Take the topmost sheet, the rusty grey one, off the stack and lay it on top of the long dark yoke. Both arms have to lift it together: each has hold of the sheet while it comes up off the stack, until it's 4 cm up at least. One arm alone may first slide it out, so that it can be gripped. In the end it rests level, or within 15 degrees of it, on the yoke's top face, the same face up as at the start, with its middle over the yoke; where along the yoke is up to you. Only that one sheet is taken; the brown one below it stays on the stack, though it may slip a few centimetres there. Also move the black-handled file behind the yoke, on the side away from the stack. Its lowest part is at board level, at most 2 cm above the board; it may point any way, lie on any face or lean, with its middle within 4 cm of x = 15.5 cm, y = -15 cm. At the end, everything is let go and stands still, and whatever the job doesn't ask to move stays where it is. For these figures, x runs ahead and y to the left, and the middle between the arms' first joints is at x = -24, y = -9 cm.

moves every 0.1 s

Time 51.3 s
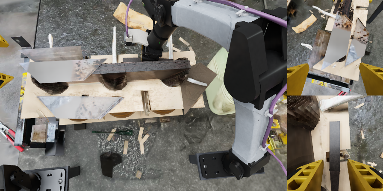C569 R504632339463593493499507600040 L416597309558577526533507406092

R496435511504499504500
R504436505502498503500
R509445501
R510450501502498503500
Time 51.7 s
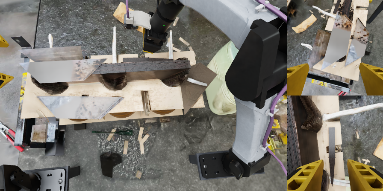C569 R506618342464593493499507600040 L416597309558577526533507406092

R504464499502498503500
R498472498503498504500
R494476500504498504500
R492477503505498505500
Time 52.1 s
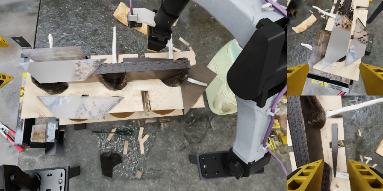C569 R509615340466593490499510599040 L416597309558577526533507406092

R491476504506498506500
R490476506507498506500
R490477506507498506500
R490477506507498506500
R490477506507498506500
R490477506507498506500
R490477506507498506500
R491478506506499506500
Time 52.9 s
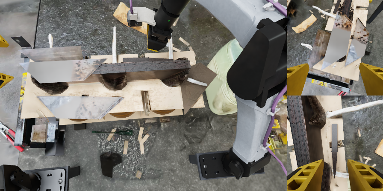C569 R508614341465593491499509600040 L416597309558577526533507406092

R492481504505499505500
R494484503504499504500
R495487502504499504500
R496488501503500503500
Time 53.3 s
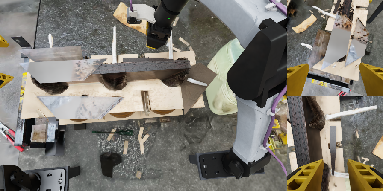C569 R508613341464593492498507600040 L416597309558577526533507406092

R496489501503500503500
R496489501503500503500
R496489501503500503500
R496489501503500503500
R496490501502500503500
R497491501502500503500
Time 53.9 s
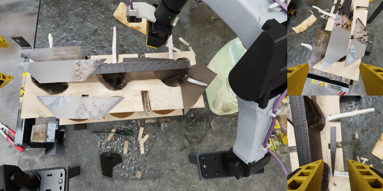C569 R507611341463593493498506600040 L416597309558577526533507406092

R497495501
R497497501
R498498502
R498498502
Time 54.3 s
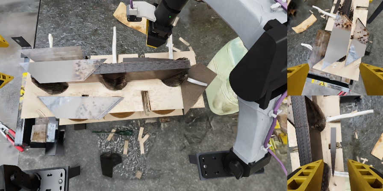C569 R507610341462592494498506600040 L416597309558577526533507406092

R498498502
R498498502
R498498502
R498498502
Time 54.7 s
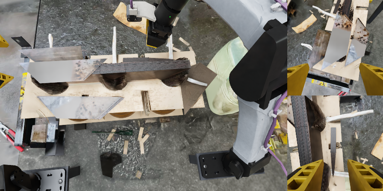C569 R507610341462592494498506600040 L416597309558577526533507406092

R498498502
R498498502
R498498502
R498498502
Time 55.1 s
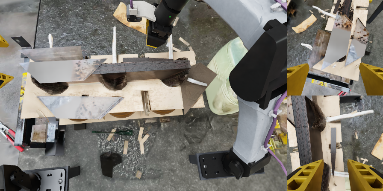C569 R507610341462592493498506600040 L416597309558577526533507406092

R498498502
R498498502
done
